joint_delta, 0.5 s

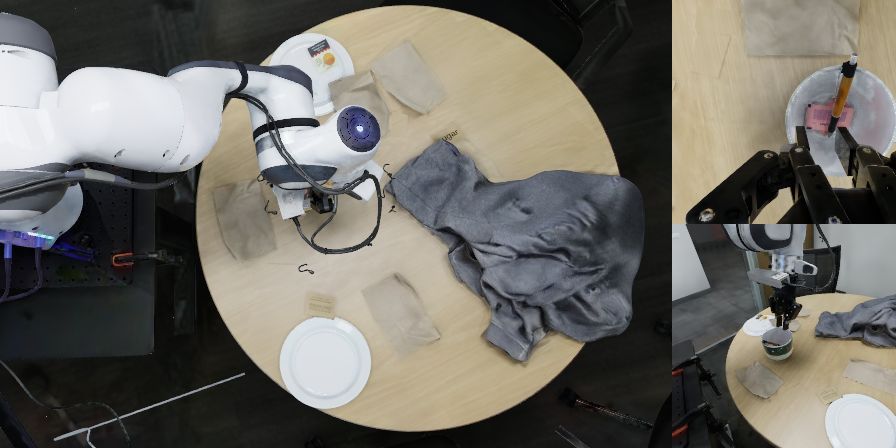R joints -4 25 6 -121 -8 131 -7, 506 5 150, -26 -7 -96, -23 97 -1, 29. Camera 552 -211 1381, 0 12 -99, 100 -4 0

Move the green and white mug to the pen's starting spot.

R453434509353525718432507
